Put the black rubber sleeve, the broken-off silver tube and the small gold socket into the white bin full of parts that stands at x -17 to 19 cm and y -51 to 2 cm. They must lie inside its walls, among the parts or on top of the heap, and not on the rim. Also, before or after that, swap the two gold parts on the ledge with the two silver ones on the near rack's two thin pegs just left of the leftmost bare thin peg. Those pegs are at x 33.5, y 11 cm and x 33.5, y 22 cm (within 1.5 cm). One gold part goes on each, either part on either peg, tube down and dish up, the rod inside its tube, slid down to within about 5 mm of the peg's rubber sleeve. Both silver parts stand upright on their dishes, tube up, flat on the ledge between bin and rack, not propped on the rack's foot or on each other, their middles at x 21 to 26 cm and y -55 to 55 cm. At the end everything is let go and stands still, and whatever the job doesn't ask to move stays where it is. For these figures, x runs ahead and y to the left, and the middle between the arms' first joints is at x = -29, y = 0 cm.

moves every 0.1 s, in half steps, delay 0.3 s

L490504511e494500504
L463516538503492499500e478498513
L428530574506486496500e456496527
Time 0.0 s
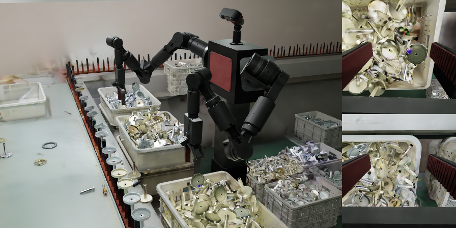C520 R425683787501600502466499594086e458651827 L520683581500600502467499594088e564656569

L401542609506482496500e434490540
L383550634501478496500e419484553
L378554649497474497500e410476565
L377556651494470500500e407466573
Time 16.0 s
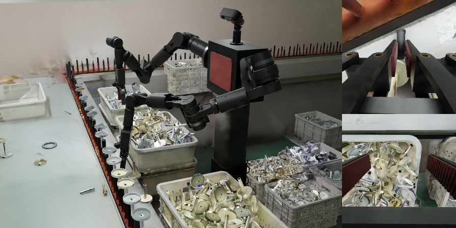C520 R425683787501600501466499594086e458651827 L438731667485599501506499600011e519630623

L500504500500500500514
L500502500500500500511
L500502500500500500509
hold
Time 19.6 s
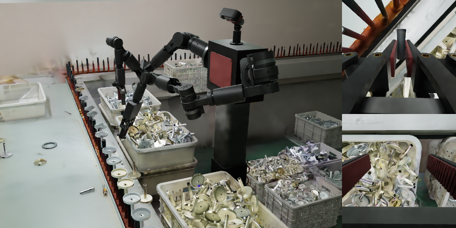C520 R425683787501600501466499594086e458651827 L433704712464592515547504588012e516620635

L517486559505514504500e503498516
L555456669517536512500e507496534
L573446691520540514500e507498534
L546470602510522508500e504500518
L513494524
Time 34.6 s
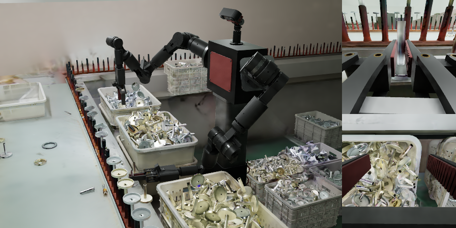C520 R425683787501600501466499594086e458651827 L450728643404499474474500596017e550664620

hold
hold
hold
L509492503
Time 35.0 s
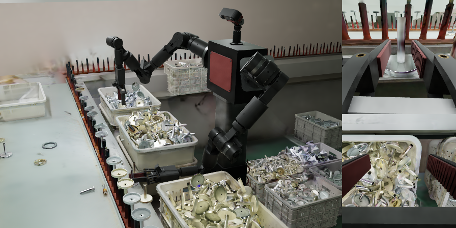C520 R425683787501600501466499594086e458651827 L451728643403499474474500597034e550665620

L518482504
L518480502
L520482503
L518480502
L514484503
L506494502e510504489
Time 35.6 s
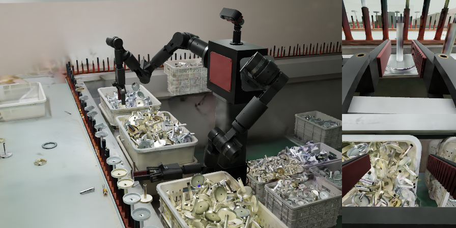C520 R425683787501600501466499594086e458651827 L455726645403500474474500597034e550664618

Le511506493
L503502497
hold
hold
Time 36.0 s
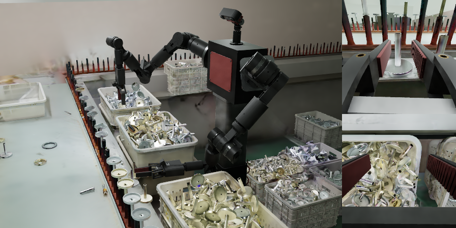C520 R425683787501600501466499594086e458651827 L457722646403499474474499597034e549664616

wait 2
Le500500500
L500500500494500498500e498498499
L498500499489500496500e496498499
L498498499485500495500e497498497
L501498498481500493500e495498496
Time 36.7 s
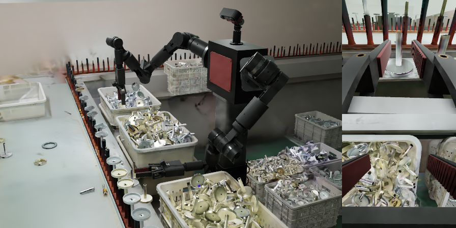C520 R425683787501600501466499594086e458651827 L457722646403499474474500597034e549664616

L501500498477500492500e495496496
L498498499472500490500e492496497
L498498499470500489500e493494495
L499498497467500490500e491494495
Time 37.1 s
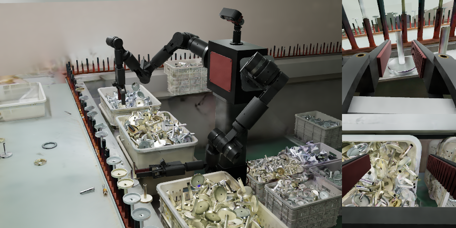C520 R425683787501600501466499594086e458651827 L457723645403501474475517595034e549663615

L499498497462502488500e492494493
L499496497461502486500e489492490
L499496496461502486500e489492490
L497496497459502485500e490492492
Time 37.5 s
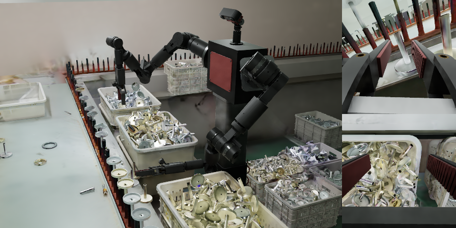C520 R425683787501600501466499594086e458651827 L457723645404503474478545587034e547662614

L499496497457502484500e490492492
L499496496456502486500e489492494
L499496496454502485500e489492494
L499496497455504484500e488490491
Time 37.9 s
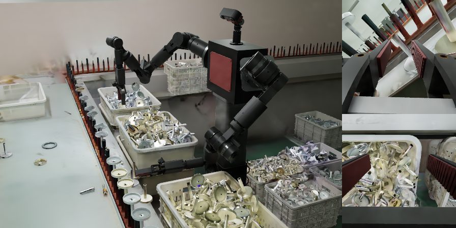C520 R425683787501600501466499594086e458651827 L457722645404506474487573567034e545661612

L499496497457504484500e489490490
L499494496456504486500e490490492
L501496496457504484500e490490492
L501496496459504485500e491490490
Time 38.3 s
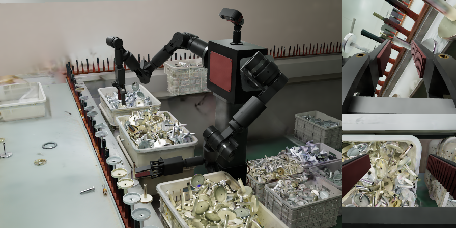C520 R425683787501600501466499594086e458651827 L457722644404508474497591541034e543659610

L499496497462504486500e491492490
L499496497462504486500e492492493
L501496496464504487500e492492493
L501496496468504488500e492492493
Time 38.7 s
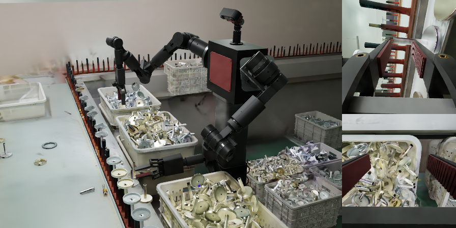C520 R425683787501600501466499594086e458651827 L457721643404511474510599504034e541657608

L501496498472504490500e494494494
L501496498476504491500e495494496
L501498498481504493500e495494496
L501498498484502496500e496496499
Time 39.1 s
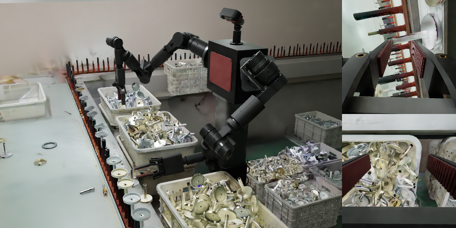C520 R425683787501600501466499594086e458651827 L457720643404513474518596481034e540656607

L501498498488502498500e498498499
L500498500492502497500e499498497
Le499498497
hold
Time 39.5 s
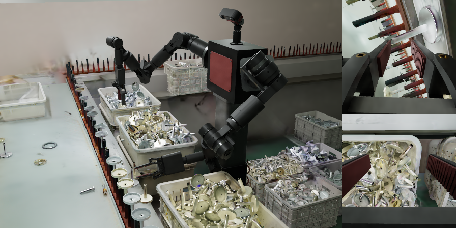C520 R425683787501600501466499594086e458651827 L458720642404514474522592467034e539655606

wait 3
L498498499496500499500e497498503
L493492495482502496500e485488505
L490484488466504494500e474478507
L484476479450506490500e464466510
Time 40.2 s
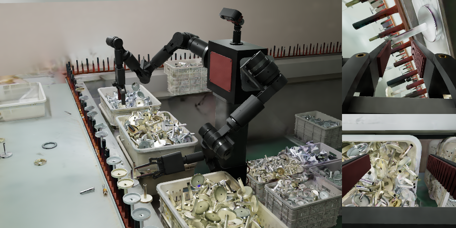C520 R425683787501600501466499594086e458651827 L458720642404514474523590464034e538654606

L479468471440506489500e455456513
L475460457431504490500e454450515
L474452448425502490500e454446515
L473446441428498488500e457444514
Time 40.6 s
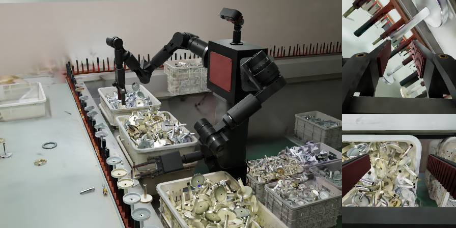C520 R425683787501600501466499594086e458651827 L455716639404512474527574439034e532649607

L473444439433496491500e461446513
L478446443441496491500e468452512
L485456454453496494500e476462508
L489470471472496496500e487478506
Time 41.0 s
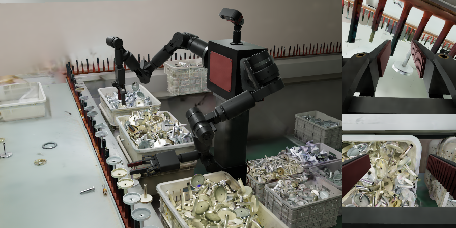C520 R425683787501600501466499594086e458651827 L450705626405504468532523408034e523637610

L494486487490498498500e495490502
L499496497
hold
hold
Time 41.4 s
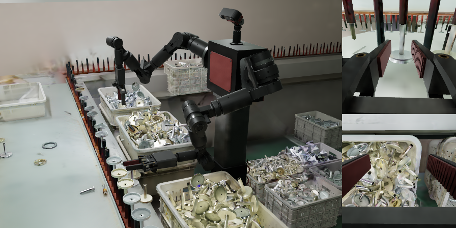C520 R425683787501600501466499594086e458651827 L448699620406500466534501406034e519631612

hold
L488500493
L477500492
L474498490
L472496490
L474496490
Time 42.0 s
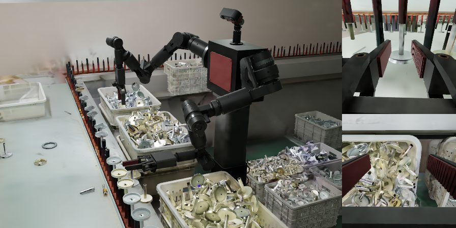C520 R425683787501600501466499594086e458651827 L447699619406501466534501406034e519631611

L474498490
L474498490
L474496490
L474496489
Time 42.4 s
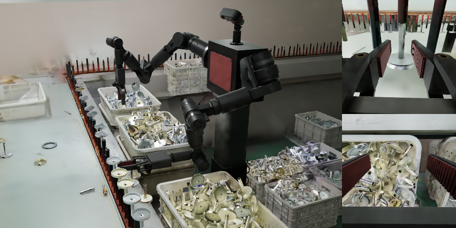C520 R425683787501600501466499594086e458651827 L441699617406501466534501406034e518629611

L474498489
L485498495499500502495
L496498499499500502495
L500500500500500500495
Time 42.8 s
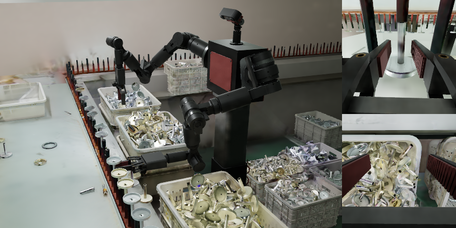C520 R425683787501600501466499594086e458651827 L436699615406501465535501406034e517627610

L500500500500500500492
L500500500500500500495
L500500500500500500492
L500500500500500500492
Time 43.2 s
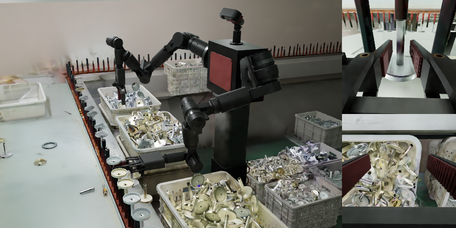C520 R425683787501600501466499594086e458651827 L434698614406500465535501406028e517627610

L500500500500500500495
L500500500500500500492
L500500500500500500493
L500500500500500500495
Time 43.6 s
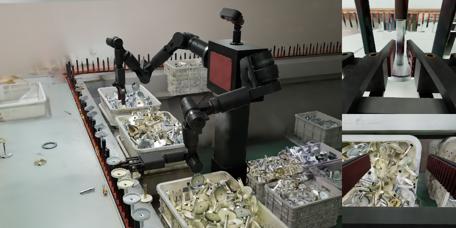C520 R425683787501600501466499594086e458651827 L434698614406500465535501406017e517627610

L500500500500500500495
L500500500500500500495
L500500500500500500495
L500488500500500500506
